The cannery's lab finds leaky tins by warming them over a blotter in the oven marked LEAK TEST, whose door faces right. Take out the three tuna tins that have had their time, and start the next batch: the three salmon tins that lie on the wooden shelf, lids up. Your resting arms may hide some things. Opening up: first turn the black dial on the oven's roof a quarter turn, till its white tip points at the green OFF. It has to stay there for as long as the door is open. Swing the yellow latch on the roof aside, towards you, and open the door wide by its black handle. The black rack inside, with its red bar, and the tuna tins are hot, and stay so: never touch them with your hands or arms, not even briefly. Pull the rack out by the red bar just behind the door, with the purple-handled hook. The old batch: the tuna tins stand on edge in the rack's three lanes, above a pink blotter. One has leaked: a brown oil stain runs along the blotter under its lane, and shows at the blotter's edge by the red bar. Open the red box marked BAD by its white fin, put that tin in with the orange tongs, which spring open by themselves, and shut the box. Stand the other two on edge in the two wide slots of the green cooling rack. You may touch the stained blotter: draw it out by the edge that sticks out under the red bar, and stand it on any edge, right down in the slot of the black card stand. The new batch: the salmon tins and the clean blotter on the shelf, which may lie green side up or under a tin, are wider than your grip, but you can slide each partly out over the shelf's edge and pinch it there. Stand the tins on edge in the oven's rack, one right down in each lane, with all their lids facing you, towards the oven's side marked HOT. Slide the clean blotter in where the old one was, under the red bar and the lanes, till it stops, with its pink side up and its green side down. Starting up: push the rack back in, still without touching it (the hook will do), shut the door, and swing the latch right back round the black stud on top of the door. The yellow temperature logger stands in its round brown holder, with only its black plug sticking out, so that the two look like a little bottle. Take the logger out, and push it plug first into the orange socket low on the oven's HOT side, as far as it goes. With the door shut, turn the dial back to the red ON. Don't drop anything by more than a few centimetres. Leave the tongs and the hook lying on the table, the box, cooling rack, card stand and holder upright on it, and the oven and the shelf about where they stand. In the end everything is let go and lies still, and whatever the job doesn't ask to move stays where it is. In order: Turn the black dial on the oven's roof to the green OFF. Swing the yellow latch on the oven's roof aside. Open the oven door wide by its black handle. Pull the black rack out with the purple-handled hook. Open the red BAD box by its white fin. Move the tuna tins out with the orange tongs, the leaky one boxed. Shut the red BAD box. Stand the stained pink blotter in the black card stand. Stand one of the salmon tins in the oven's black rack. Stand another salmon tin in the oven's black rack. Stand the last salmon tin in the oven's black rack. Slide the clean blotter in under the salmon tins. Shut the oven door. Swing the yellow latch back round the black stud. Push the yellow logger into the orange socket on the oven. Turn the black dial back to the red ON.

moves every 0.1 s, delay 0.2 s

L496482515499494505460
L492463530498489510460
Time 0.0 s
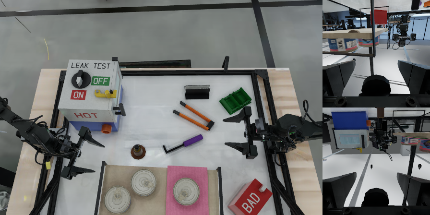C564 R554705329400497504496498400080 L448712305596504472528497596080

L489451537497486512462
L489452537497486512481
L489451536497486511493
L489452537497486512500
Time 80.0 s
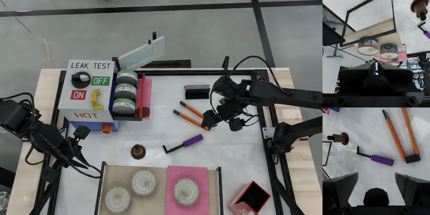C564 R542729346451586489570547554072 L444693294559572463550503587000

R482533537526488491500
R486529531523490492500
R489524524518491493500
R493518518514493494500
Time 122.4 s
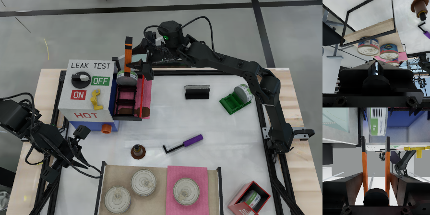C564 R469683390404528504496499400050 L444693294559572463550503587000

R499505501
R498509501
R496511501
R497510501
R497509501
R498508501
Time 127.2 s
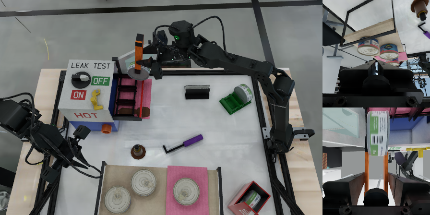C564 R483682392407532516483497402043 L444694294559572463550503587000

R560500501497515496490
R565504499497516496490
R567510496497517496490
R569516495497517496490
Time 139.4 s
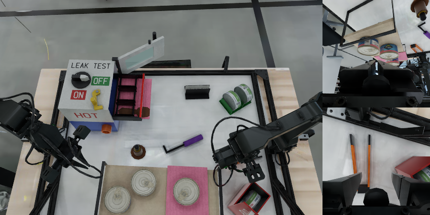C564 R577728305524597495525489404038 L444693294559572463550503587000

R489455465488500511500
R489454465488500511500
R489454465488500511500
R489454465488500512500
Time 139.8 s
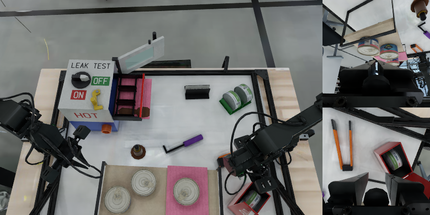C564 R573710291509597479528478407031 L444693294559572463550503587000

R494473480493500507500
R499492494
hold
hold
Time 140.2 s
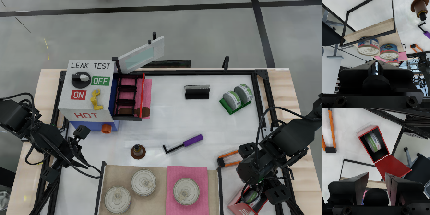C564 R570699282499595469530471409031 L444693294559572463550503587000

hold
R492500488502492506500
R479495457505475519500
R474491428507463530500
R483492433505468526500
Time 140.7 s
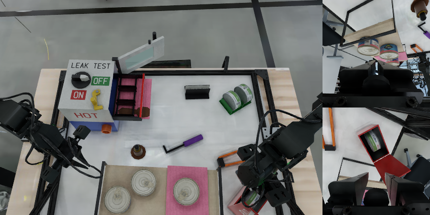C564 R567698275494596472545477414031 L444693294559572463550503587000

R494496466502485513500
R498499493500497503500
hold
hold
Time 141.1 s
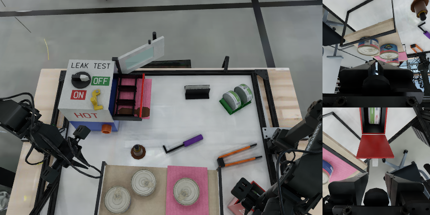C564 R563697258480594472572495431031 L444693294559572463550503587000

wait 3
R504501504501500499500
R516507514502500498500
R529514527504501497500
R536519535505501496500
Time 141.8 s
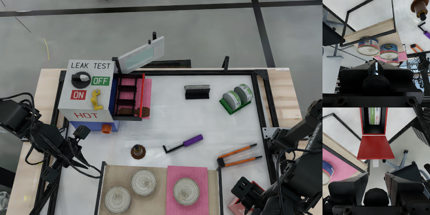C564 R565698261481594473572495431031 L444693294559572463550503587000

R532519534505501497500
R522515524503500498500
R510507511
R502501503
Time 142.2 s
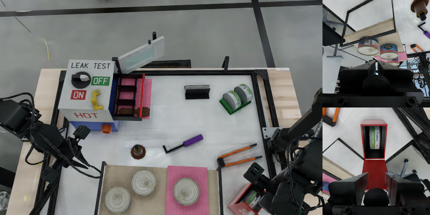C564 R578704273484597479571496430031 L444693294559572463550503587000

hold
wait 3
R490489489498500501500
R479479479496500503500
R473474473495500504500
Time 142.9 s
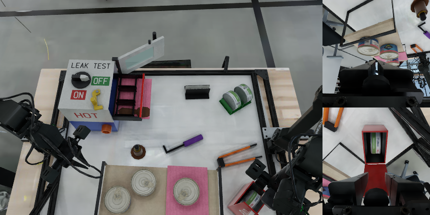C564 R577703272484596478571496429031 L444693294559572463550503587000

R474475474495499504500
R485485484497500502500
R495495495
hold
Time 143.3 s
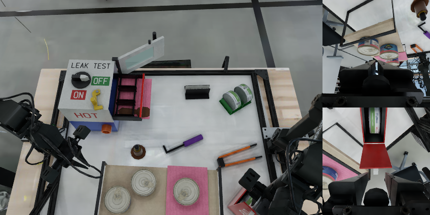C564 R567694263479594472571495430031 L444693294559572463550503587000

hold
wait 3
R495506495
R486517486
R484521483
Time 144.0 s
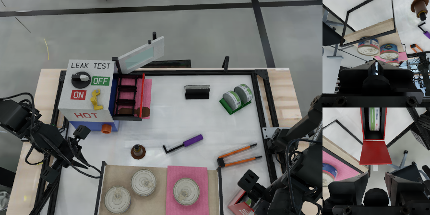C564 R567695262479594472571495430031 L444693294559572463550503587000

R491512491
R498503498
hold
hold
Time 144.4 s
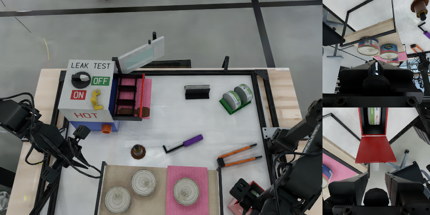C564 R563700258480594472571495430031 L444693294559572463550503587000

hold
R510502509501500499500
R532508530504500497500
R548515547506500495500
R540515542506500496500
R519509521503500498500
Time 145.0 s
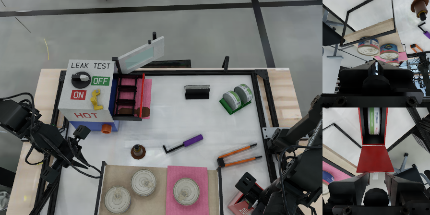C564 R573703268483596476571495430031 L444693294559572463550503587000

R504502505
hold
hold
hold
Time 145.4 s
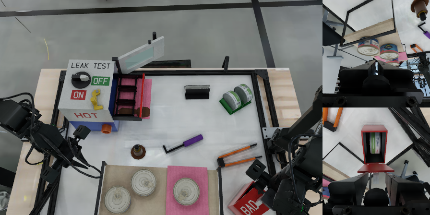C564 R578705274485596479571496430031 L444693294559572463550503587000

R502506503501500499500
R508520507503500498500
R515535513504501497500
R519543517505501497500
R518541518504501497500
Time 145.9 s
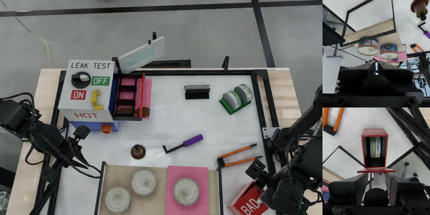C564 R581712276487597482571496429031 L444693294559572463550503587000

R512528513503500498500
R506513506
R501502501
hold
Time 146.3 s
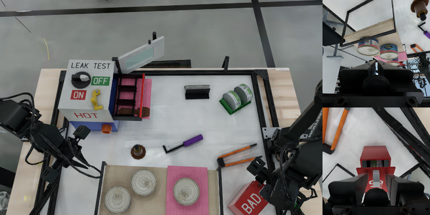C564 R586723282490599486570497429031 L444693294559572463550503587000

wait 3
R501506500
R500512500
R500515502
R500515501497499502500
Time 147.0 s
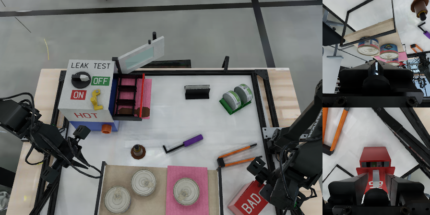C564 R587726282489598486570497429031 L444693294559572463550503587000

R500514501494499504500
R500512500494499504500
R500506500491499506500
R500502500488499509500
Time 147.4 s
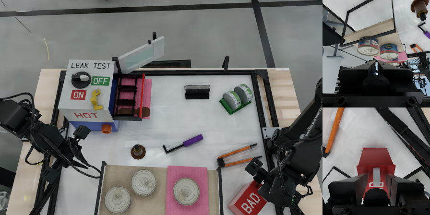C564 R586731282486597480571496429031 L444693294559572463550503587000

R500500500487499510500
R501501501487499509500
R500501501487499510500
R500501500487499510500
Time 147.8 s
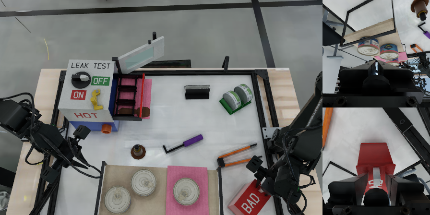C564 R586731282474589463572492431031 L444693294559572463550503587000

R501501501493499506500
R501502501
R500481501
R500462501
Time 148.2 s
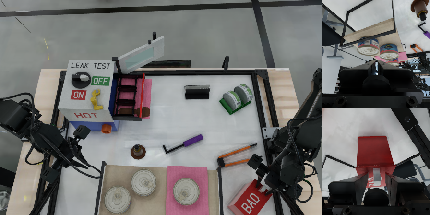C564 R587730282467581452574491433031 L444693294559572463550503587000

R500470500
R500490500
hold
hold
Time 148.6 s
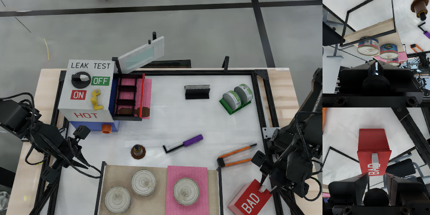C564 R587721282467582453574491433031 L444693294559572463550503587000

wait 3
R488490512501501508500
R475478523503501516500
R469472528504501520500
R469472528504501520500
R469472528503501520500
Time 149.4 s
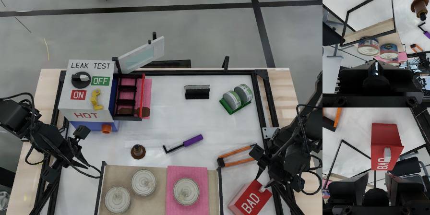C564 R579714289453576456574506433031 L444693294559572463550503587000

R469471528503501521500
R482482516502500513500
R495494505501500504500
hold
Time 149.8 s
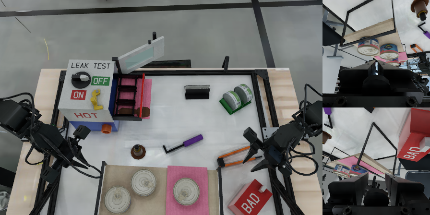C564 R568704299435564458569527433031 L444693294559572463550503587000

hold
hold
hold
R498499500
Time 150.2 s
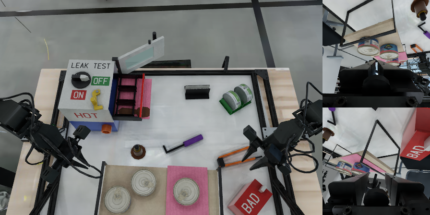C564 R568704299436564458569525432031 L444693294559572463550503587000

R494498499501500502500
R487497499502501504500
R480496499503501505500
R474495501504502507500
R468493502505502508500
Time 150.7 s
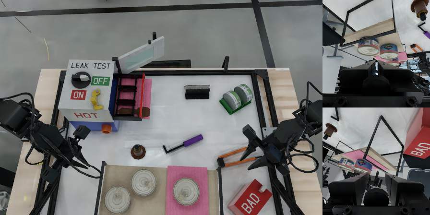C564 R564702299431561460566531432031 L444693294559572463550503587000

R463493502506502509500
R458493505507503510500
R454493508508503512500
R451494512509504512500
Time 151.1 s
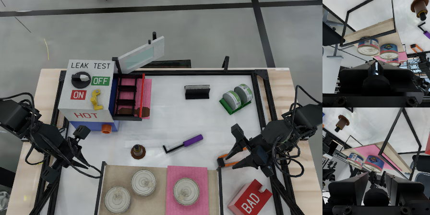C564 R549701299424557467561543433031 L444693294559572463550503587000

R449496516510505512500
R448498520512506512500
R449500524513506512500
R450501529514507512500
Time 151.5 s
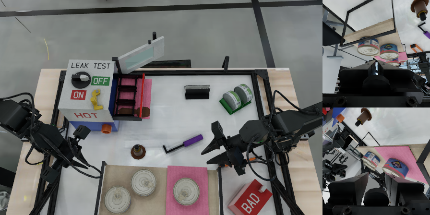C564 R529699305414546480548561437031 L444693294559572463550503587000

R451503533514508512500
R454505537515508511500
R458508541516509510500
R463510543516510509500
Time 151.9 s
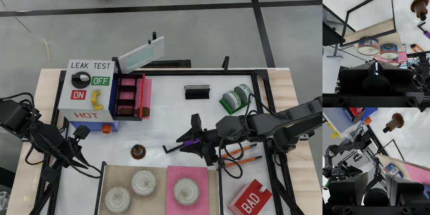C564 R509701318406534497531579447031 L444693294559572463550503587000

R468512545516510509500
R473513546515510508500
R478514546515510507500
R483516546515510505500
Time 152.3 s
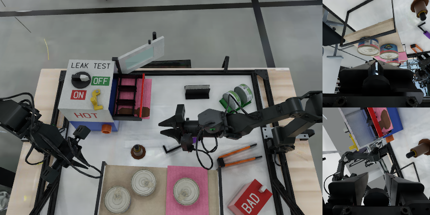C564 R495706336403521515514592464031 L444693294559572463550503587000

R489516544514510504500
R493515542514510504500
R497514538513510503500
R500513534511509503500
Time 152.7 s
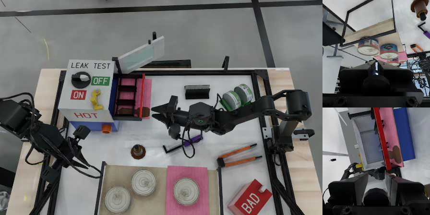C564 R490713354406510532504598482031 L444693294559572463550503587000

R501513529509507502500
R502511525508506501500
R503508520506506501500
R503506515505504501500
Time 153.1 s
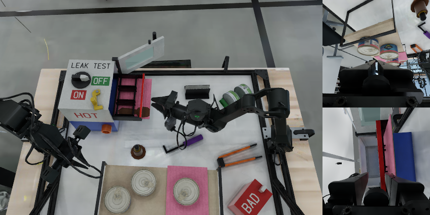C564 R490718366409502542500600495031 L444693294559572463550503587000

R502504508503502501500
R501502503
hold
hold
